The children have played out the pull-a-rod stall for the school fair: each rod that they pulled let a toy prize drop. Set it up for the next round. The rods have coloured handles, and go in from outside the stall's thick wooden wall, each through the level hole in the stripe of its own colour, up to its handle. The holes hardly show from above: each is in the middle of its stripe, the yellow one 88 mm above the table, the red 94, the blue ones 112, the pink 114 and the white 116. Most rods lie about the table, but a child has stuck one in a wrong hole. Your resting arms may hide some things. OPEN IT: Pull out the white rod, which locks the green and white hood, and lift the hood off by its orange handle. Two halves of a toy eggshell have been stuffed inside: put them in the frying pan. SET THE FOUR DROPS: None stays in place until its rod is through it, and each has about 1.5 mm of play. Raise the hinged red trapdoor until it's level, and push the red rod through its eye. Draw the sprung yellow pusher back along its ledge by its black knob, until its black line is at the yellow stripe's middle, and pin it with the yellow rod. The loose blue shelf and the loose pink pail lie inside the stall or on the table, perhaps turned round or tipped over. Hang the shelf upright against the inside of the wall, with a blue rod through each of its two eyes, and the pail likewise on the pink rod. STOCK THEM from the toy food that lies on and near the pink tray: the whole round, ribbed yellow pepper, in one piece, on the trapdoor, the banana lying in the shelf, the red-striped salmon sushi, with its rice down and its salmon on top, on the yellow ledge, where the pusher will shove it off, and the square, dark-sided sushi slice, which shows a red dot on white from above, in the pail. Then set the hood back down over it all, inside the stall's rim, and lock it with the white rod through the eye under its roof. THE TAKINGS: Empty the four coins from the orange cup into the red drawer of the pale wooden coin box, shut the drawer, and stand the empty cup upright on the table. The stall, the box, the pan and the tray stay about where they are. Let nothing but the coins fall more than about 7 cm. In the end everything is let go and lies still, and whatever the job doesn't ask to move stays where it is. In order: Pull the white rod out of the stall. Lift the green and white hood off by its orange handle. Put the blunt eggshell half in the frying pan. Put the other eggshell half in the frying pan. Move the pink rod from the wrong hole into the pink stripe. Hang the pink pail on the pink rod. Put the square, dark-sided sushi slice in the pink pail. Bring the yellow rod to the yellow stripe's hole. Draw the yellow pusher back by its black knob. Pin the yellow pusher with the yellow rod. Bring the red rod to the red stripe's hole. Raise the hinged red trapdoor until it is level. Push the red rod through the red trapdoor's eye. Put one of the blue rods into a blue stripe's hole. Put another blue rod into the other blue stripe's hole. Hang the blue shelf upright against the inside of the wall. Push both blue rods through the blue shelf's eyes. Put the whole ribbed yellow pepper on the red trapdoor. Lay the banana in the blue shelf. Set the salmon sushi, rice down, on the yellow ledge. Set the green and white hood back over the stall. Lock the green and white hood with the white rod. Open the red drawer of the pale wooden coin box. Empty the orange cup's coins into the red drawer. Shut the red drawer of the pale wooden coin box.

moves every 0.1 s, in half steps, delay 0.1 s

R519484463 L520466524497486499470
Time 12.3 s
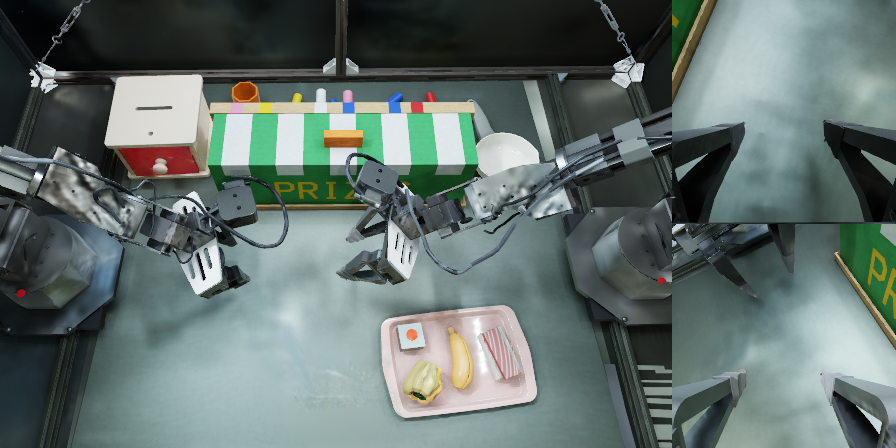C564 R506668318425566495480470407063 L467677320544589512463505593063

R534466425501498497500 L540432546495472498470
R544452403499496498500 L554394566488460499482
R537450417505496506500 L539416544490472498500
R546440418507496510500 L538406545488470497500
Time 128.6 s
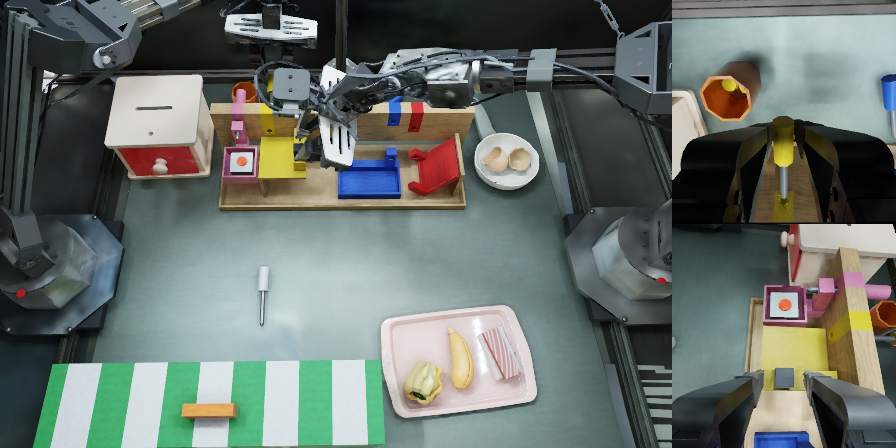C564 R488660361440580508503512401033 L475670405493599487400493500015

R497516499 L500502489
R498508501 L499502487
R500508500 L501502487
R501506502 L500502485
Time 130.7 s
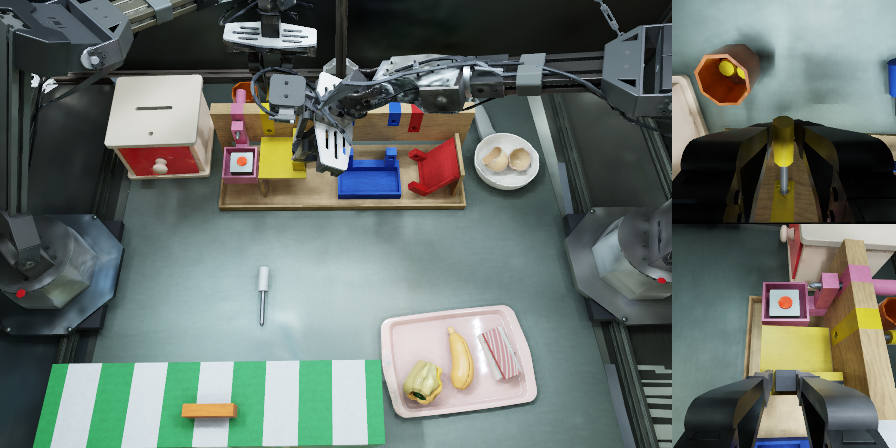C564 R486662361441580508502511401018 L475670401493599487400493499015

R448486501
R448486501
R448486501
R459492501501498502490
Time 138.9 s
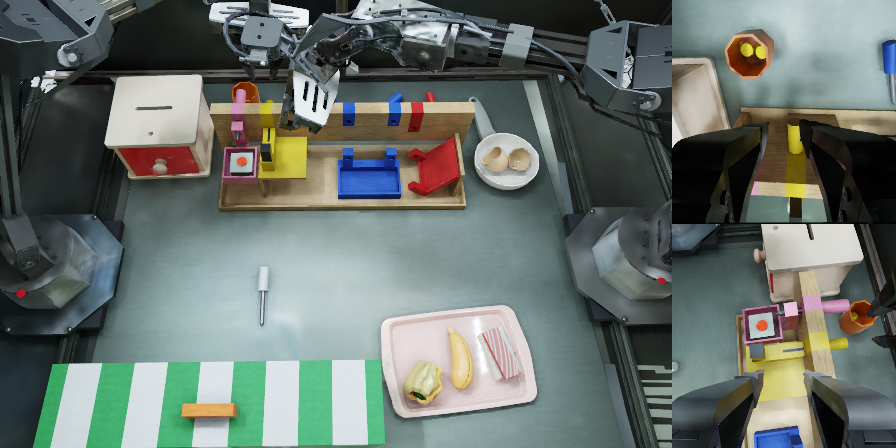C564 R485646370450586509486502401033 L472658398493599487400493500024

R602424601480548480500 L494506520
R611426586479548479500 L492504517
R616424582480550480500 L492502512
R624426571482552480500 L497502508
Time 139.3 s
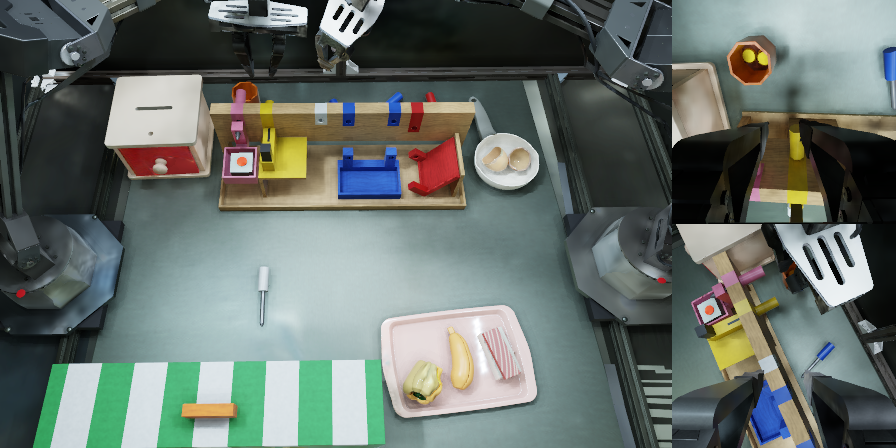C564 R503634387465593510456493410033 L472659400493599487400493499024

R628428565482552480500
R631456566479558477500
R632488570478562475500
R609556572478556475500
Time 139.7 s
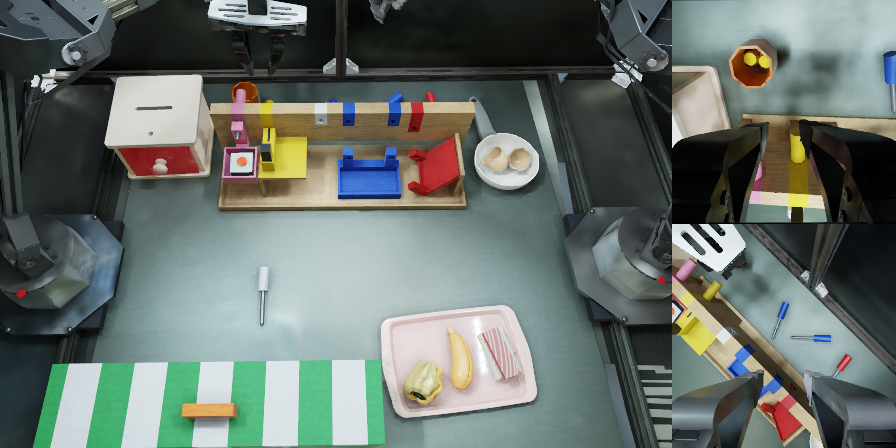C564 R521624397478597508431491428033 L471659401493599487400493499024

R581614569480548476500
R555656554482536480500
R539672542486526482500
R539674533486522484500
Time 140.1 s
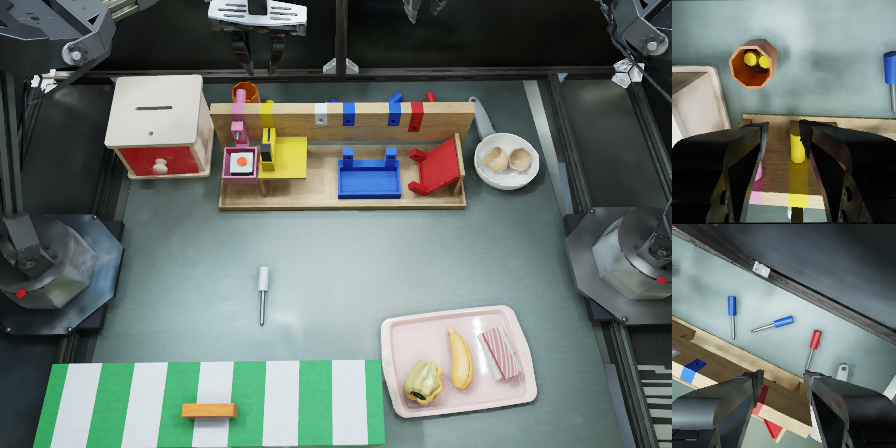C564 R537634408490599504411493454033 L471659401493599487400493499024

R546672525487522486500
R558668516487524486500
R565668508489524485500
R554630502492518488500
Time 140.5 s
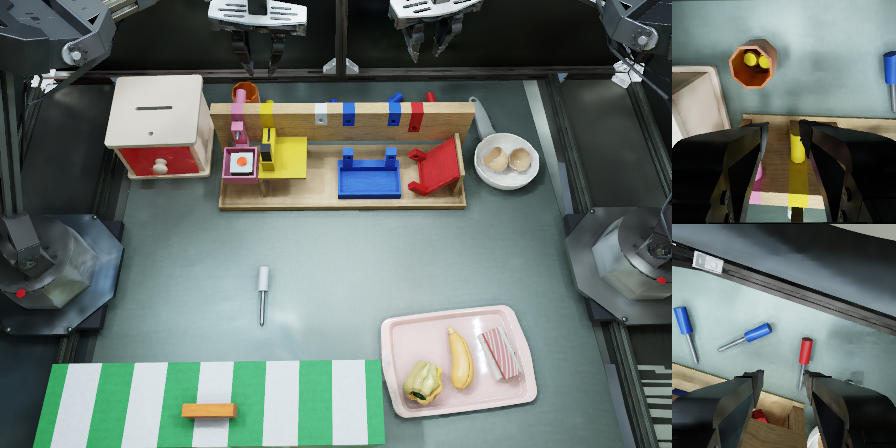C564 R544663412496600499405496468033 L471659401493599487400493499024

R539594498495512494500
R525558497496506495500
R518540496495502494500
R514526498496502495500
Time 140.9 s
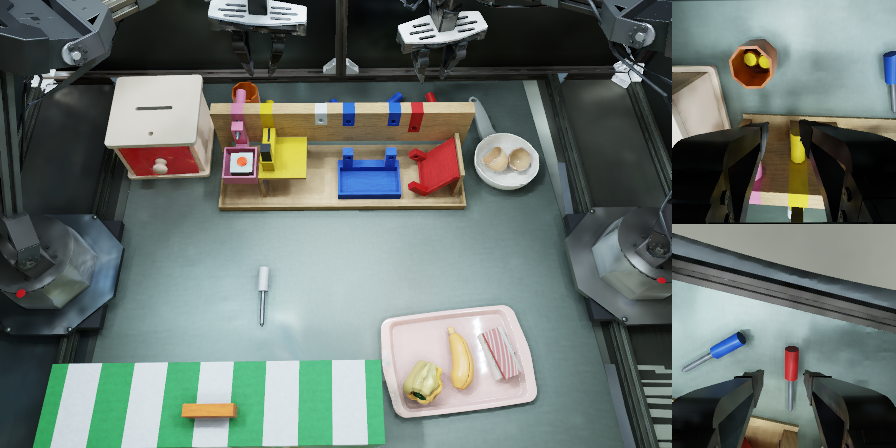C564 R548675413497600499403497474033 L471659401493599487400493499024

R514526496495502494500
R514524496495502494500
R514524496495500494500
R512522497496500495500
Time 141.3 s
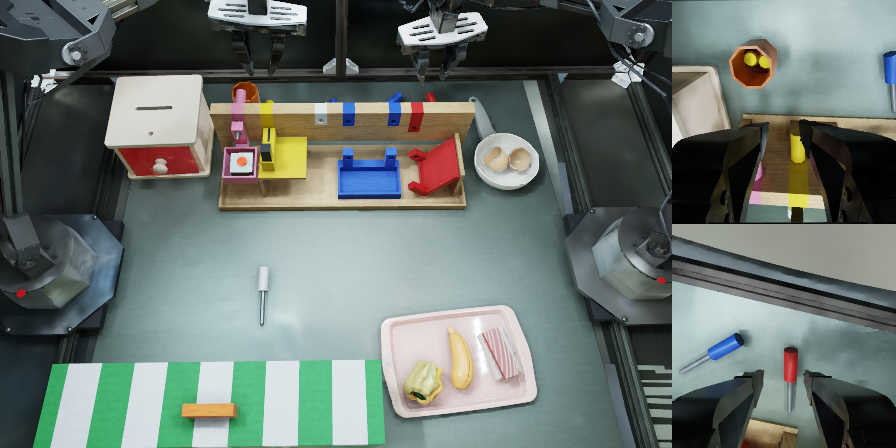C564 R549675413498600499403498475033 L471659401493599487400493499024

R508514499
R506508499
R504504500
hold
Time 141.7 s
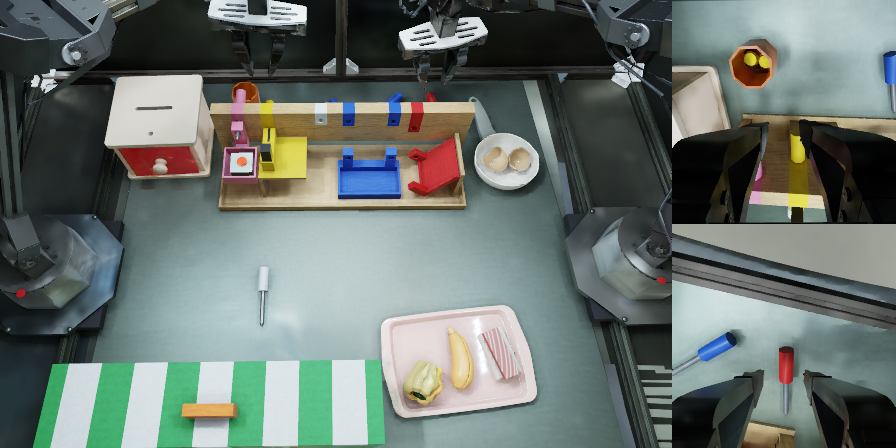C564 R550678412500600497403499475033 L471659401493599487400493499024

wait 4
R497524499
R497550499
R497556499
R497548497498498501500
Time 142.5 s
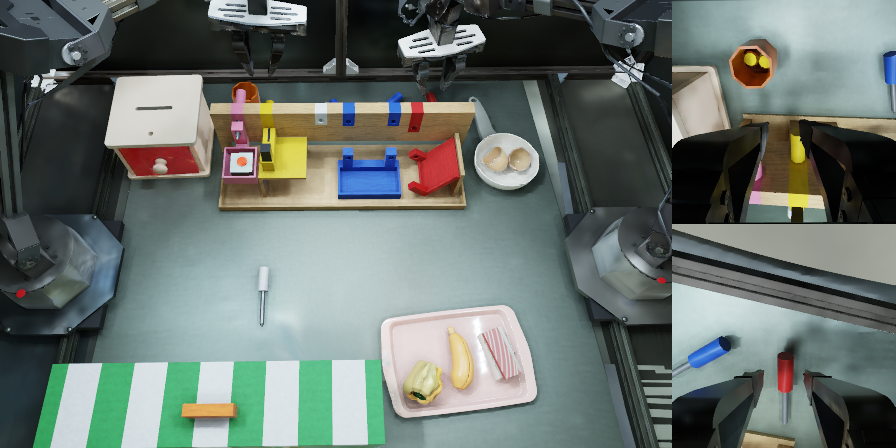C564 R550683412500600497403499475033 L471659401493599487400493499024

R497538499
R500534500500502500500
R500520500
R500508500
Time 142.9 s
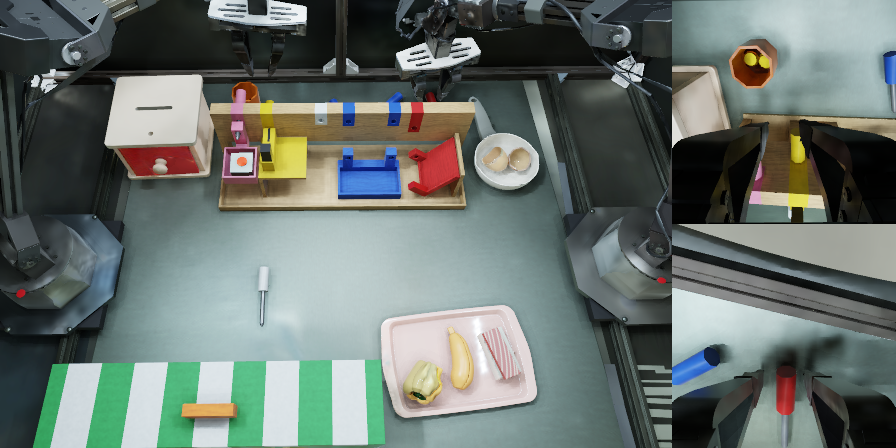C564 R550689412500600497403499474033 L471659401493599487400493499024

R498508501
R500510500
R500510500
R499510498
R498508501
R498510501
R502510499
R500510500
R500510500
R500510500
R500508500
R498508501
R499508498
R502510499
R499508498
R500510500
R499510498
R500508500
R500508500
R497508499
R500510500
R495494504503500501500
R490480511504500505500
R490480511504500505466
R491482509504500505466
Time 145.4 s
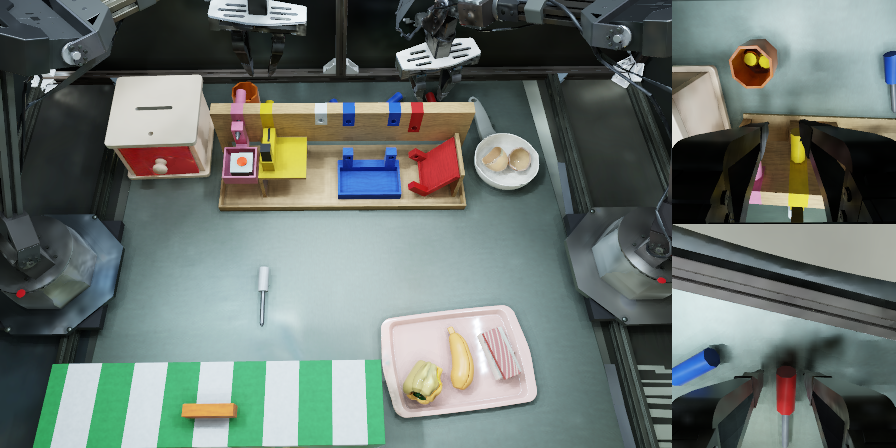C564 R550689412500600497403499474034 L471659401493599487400493499024

R491482509504500505480
R491482509504500505485
R491482509503502503485
R491482509503500503485
R490462507 L529460482505518491505
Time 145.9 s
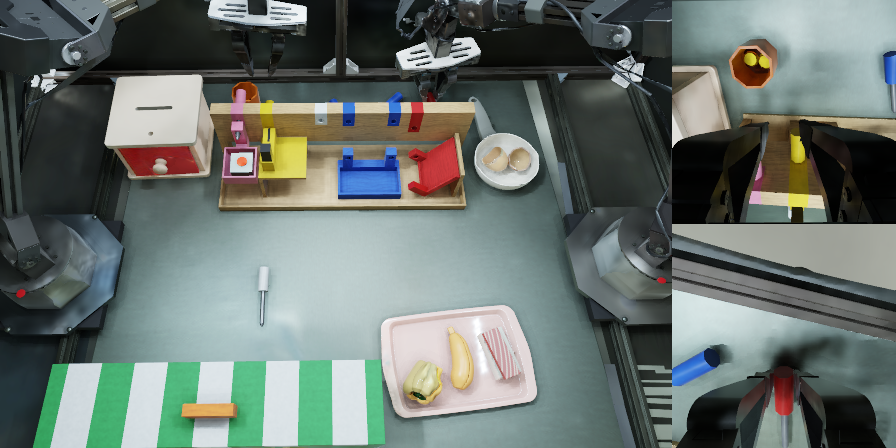C564 R550689412500600497403499474016 L471659401493599487400493499024

R494446505 L558420468510536483505
R469426503499510503490 L576388455515548476500
R443416499492516501490 L577374448517552475500
R422412498487524501490 L568370446519552474500
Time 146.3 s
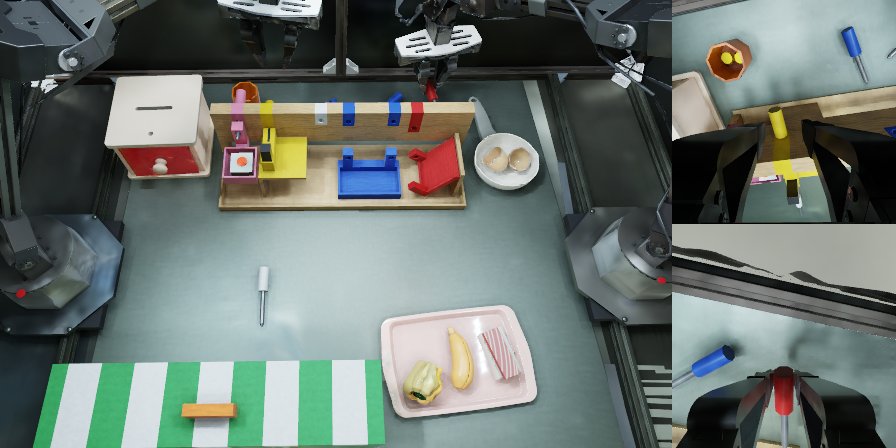C564 R547681414499600497402498478016 L480648396500600493402501520028

R414426490484528498490 L558372443517552475500
R434444479488522499490 L555372438519554474500
R456458471493514499490 L553372432520554471500
R488494468494508496490 L570400427524562470500
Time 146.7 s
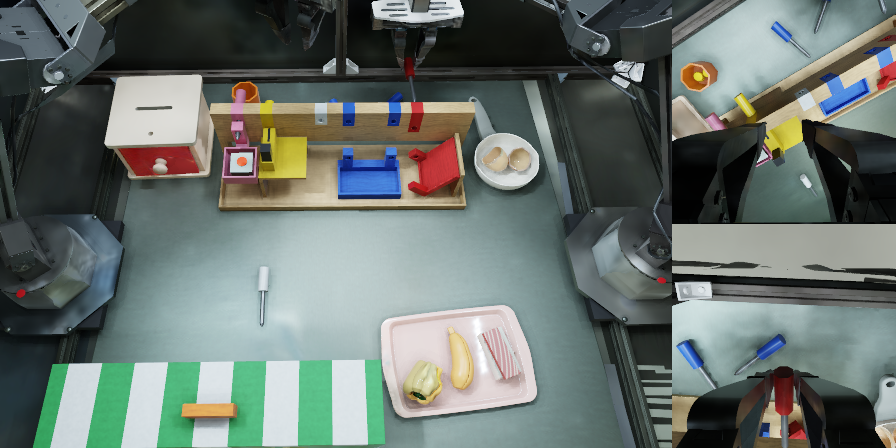C564 R536667413497600491400497494016 L491628387513599500415511551028

R508518470493504494490 L586426424525570467500
R512518477496502495490 L603498436522564470500
R506504484 L608556452518554477500
R500492491 L600594464516542482500
